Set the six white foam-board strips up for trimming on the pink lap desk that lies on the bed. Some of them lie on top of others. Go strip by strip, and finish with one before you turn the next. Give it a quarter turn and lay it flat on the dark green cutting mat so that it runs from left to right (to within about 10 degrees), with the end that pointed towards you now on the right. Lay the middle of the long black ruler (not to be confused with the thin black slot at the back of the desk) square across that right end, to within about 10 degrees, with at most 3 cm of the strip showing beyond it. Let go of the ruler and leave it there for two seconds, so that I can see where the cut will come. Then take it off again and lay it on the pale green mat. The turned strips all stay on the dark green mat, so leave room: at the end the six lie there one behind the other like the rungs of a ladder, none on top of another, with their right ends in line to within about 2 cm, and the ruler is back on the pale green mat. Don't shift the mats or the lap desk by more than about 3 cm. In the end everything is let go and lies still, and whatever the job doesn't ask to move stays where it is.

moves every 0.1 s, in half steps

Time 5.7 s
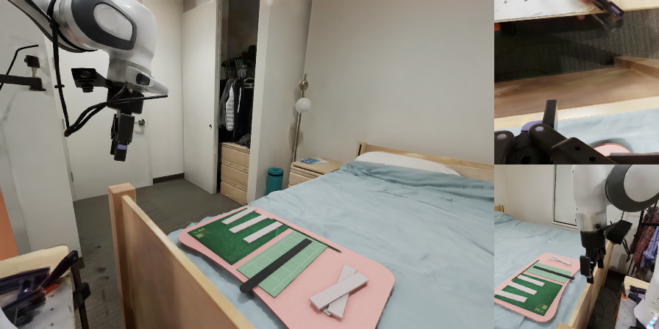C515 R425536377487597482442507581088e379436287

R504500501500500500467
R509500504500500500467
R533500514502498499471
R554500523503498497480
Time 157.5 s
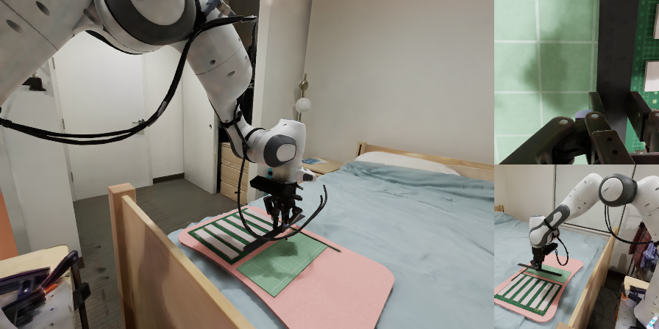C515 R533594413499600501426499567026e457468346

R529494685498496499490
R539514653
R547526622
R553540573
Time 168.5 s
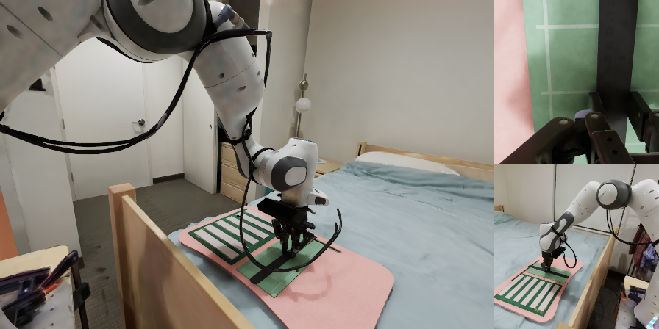C515 R540607393500600498428501570026e462470341

R490500494
R490500494
R490500494
R490498494504496499533
R490498494504496499533
R490490494504496499533
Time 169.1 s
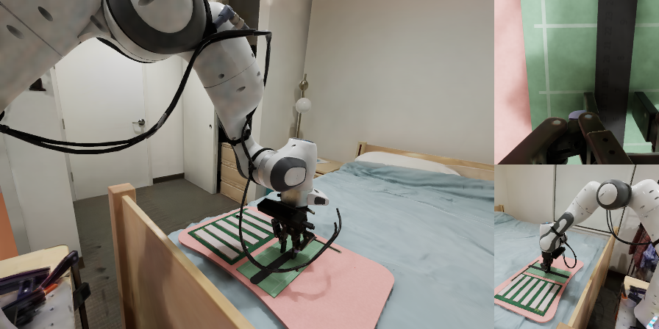C515 R539607393500600499428501569039e462470341

R492480492502498499525
R494456487502500499516
R494434485502500499507
R484406477
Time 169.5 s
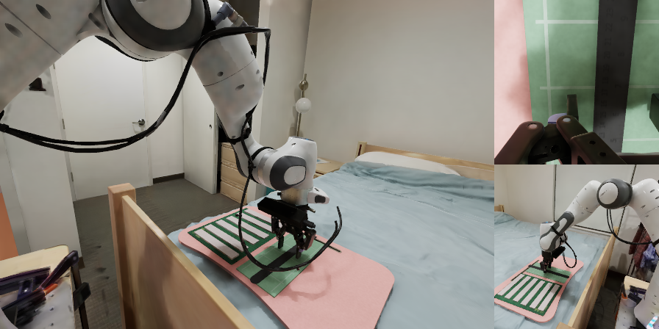C515 R540604394501600500428501569060e461468340

R469388471
R453376457
R442372447
R437380442500500506500
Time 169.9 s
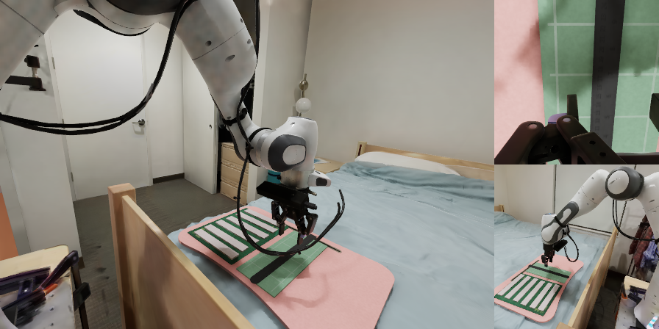C515 R539593392503600500428502569060e457460337

R434390441500500506500
R441412450500500506500
R445430457
R456452468
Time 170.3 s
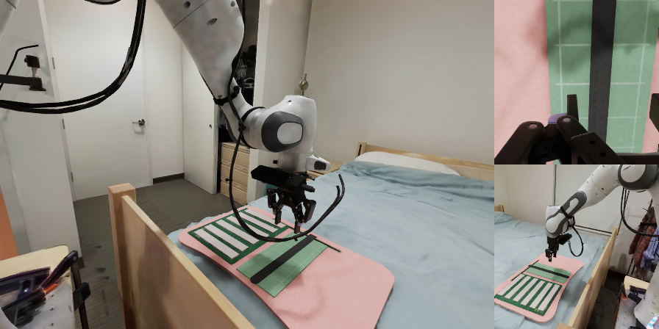C515 R534580386502600500428501569060e449450332

R465468476
R473478483
R475482486
R478482487
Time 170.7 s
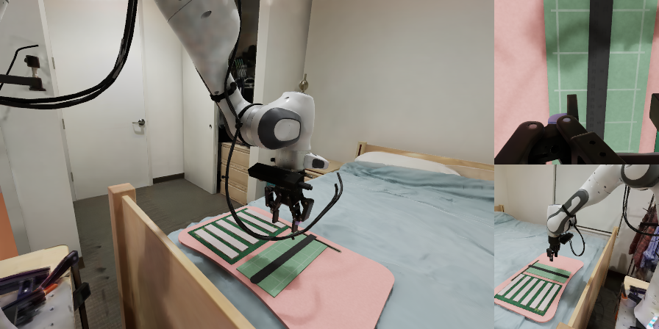C515 R532579384501600500428501569060e447449331

R482482488
R488484493
R493490496
R496496499
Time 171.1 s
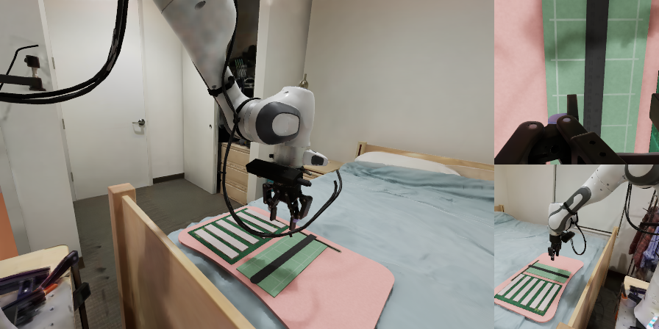C515 R530576383500600500428500569060e445447329

hold
R502506501
R505506503
R505504503
R505504503
R505504503
R505504503
R505504503
R505504503
R505504503
R505504503
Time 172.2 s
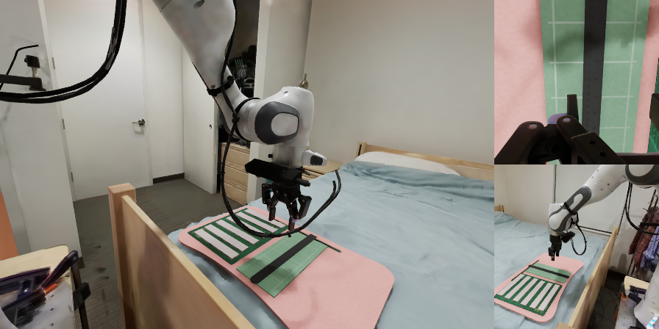C515 R529576383499600500428500569060e445447329

R505502505
R507500504
R507500504
R505500503
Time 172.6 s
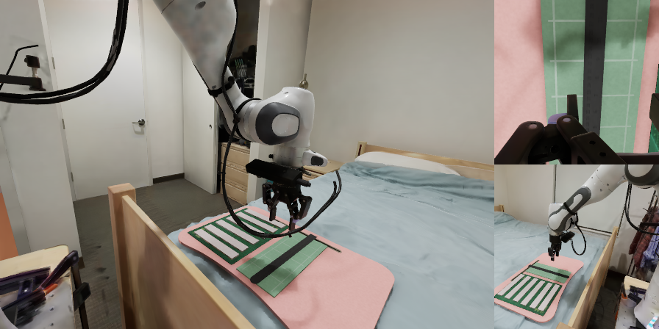C515 R530576383500600500428500569060e446447329

hold
hold
hold
hold
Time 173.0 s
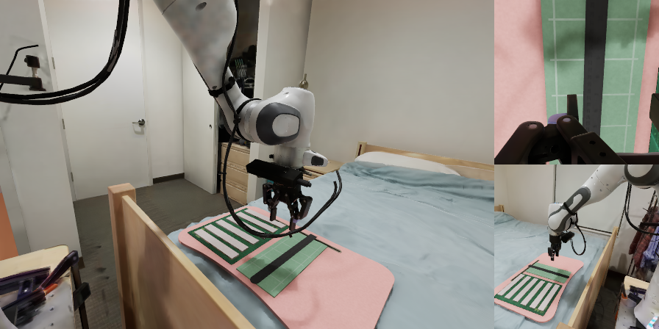C515 R530576383500600500428500569060e446447329

hold
hold
hold
hold
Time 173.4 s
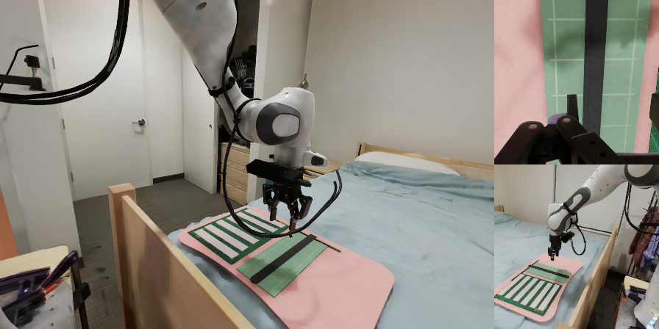C515 R530576383500600500428500569060e446447329

hold
hold
hold
hold
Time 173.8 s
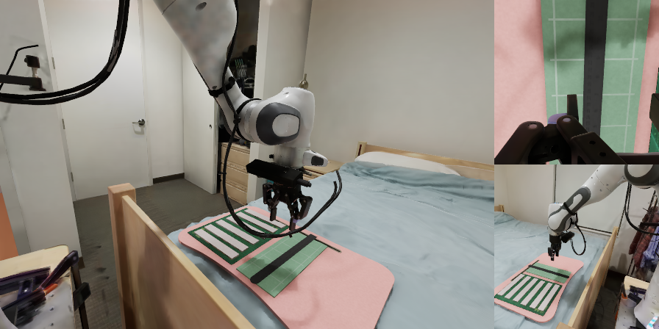C515 R530576383500600500428500569060e446447329

done
